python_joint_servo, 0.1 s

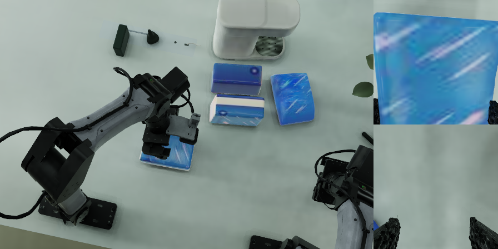R joints -16 68 37 -45 -6 75, 218 -325 68, 26 4 -96, -96 3 -26, 63. L joints -30 103 68 -62 18 56, 221 91 64, -26 -21 -94, -96 -4 27, 92. Camera 57 -2 1072, 21 5 -98, 22 -98 0
right.servo_j([-0.284, 1.188, 0.653, -0.787, -0.109, 1.308])
right.gripper.move(0.063)
left.servo_j([-0.526, 1.803, 1.195, -1.081, 0.316, 0.986])
left.gripper.move(0.092)

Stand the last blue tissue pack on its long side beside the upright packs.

right.gripper.move(0.062)
left.servo_j([-0.545, 1.818, 1.173, -1.020, 0.320, 0.970])
left.gripper.move(0.094)
